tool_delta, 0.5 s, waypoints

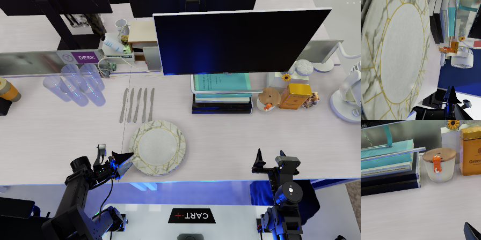R 317 801 238, 0 15 99, 98 18 -3, 88. L -240 838 226, 79 31 53, 25 -95 18, 88. Camera 927, -4 90 43, 100 4 0

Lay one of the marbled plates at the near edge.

R500500500 L502499506500500501500
